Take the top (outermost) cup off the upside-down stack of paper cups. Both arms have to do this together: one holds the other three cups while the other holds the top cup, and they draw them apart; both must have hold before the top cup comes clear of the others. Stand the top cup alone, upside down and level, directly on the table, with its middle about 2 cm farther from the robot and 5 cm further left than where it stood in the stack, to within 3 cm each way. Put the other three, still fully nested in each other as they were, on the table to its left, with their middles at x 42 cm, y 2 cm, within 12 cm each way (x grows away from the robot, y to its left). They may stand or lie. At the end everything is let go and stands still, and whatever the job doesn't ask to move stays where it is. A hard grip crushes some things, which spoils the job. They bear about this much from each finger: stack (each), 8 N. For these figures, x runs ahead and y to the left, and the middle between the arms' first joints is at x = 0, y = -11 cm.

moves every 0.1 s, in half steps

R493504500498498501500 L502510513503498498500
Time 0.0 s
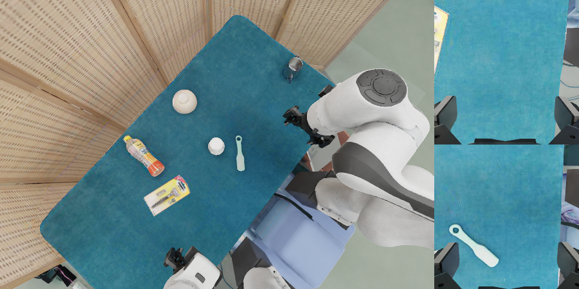C581 R564661286499600498575500434085e654575209 L482660189499600500578500437085e573576113

R487508502495498504500 L505522526509496496500
R471520504489494505500 L507542554518492491500
R453530507482492509500 L513564575525490487500
R429546512474488512500 L517590597530486480500
R411558518467484512500 L519606610534484475500
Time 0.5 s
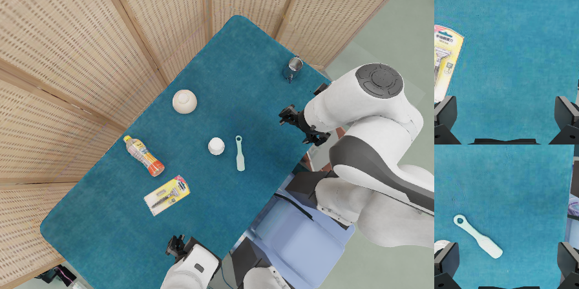C581 R560663287493600493577501437085e651574214 L483666200503599515581506441085e569574115

R394568528461482514500 L518616619537482473500
R382574535456480515500 L514618621537484473500
R372578545455478516500 L513618619538484474500
R364582551453476517500 L511618616537484476500
R359586554454476519500 L510618614535484477500
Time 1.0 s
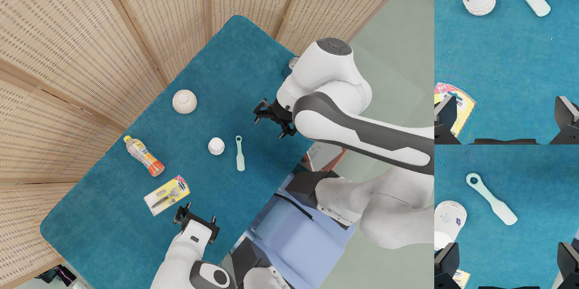C581 R541673291482593467585498447085e631569234 L487685223516589543588507454085e550569127

R357588553453476517500 L507618614535486480500
R360590546453474517500 L502616618533486481500
R361588540453474517500 L497614624533486484500
R366588531454474519500 L494614631533484484500
R373588524455476520500 L497616634534486482500
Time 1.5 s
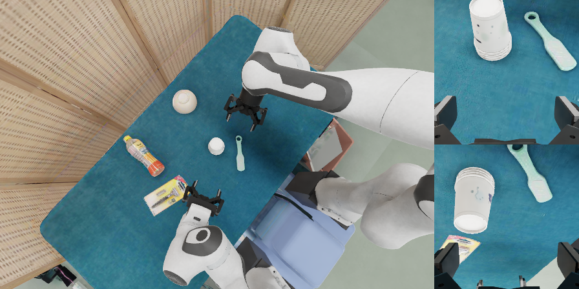C581 R518687297478577440592496461085e600577256 L492702244522572566594504465085e534570153

R388586510460478520500 L498608626531486482500
R402582498461480518500 L499600617531488485500
R423570482466482518500 L502584600525490487500
R438558473469484515500 L503570585523492491500
R458540474478490511500 L501552566515494494500
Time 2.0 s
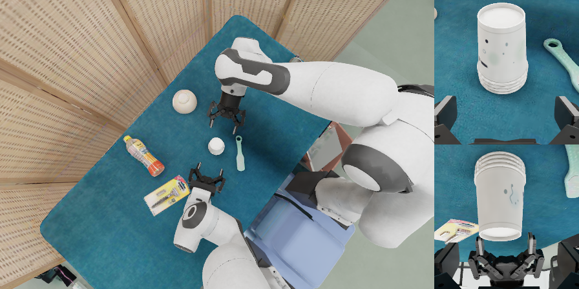C581 R504701294479562424596498472085e583592269 L494718262523557579596500472085e526581177

R470526480486494508500 L498538551512494496500
R481510487492498506500 L496524538507496500500
R485500493494500505500 L496516528506498501500
R489498498494500505500 L496510518
R492498499494500505500 L495508511
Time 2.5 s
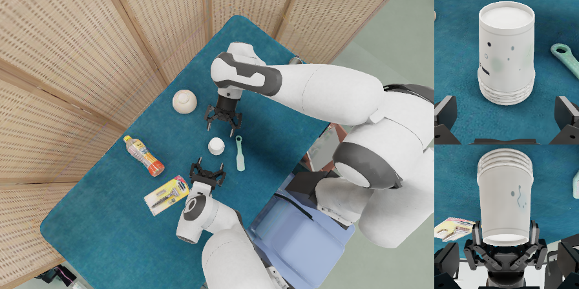C581 R502704292480560422597499474085e581595271 L495721267523555581596499473085e525585182

R492500499494500505500 L496508508
R493500498494500505500 L495510506
R494502499494500502500 L495510506
R496504501 L496510505
R496506501 L498508504
